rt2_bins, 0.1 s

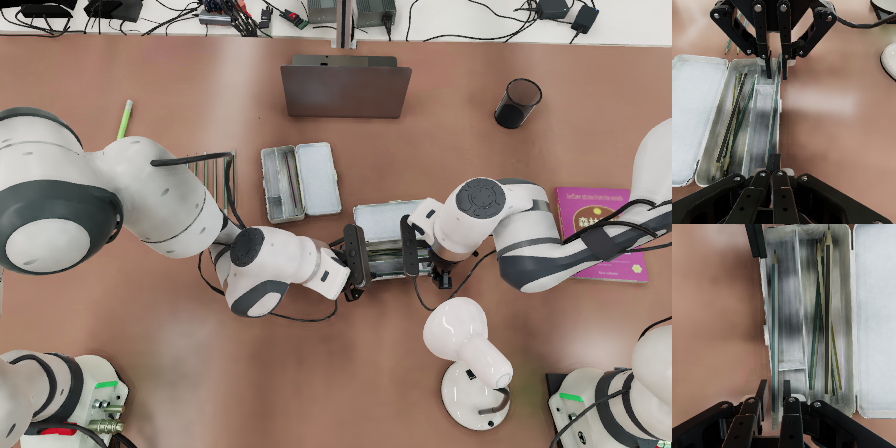R 272 -205 39, 0 0 -100, 100 7 0, 19. L 252 -65 39, 9 -66 -75, -99 -13 -1, 0. Camera -23 14 965, 39 0 -92, 3 -100 1

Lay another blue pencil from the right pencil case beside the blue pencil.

0 128 128 128 128 128 128 255 128 128 128 128 128 128 254
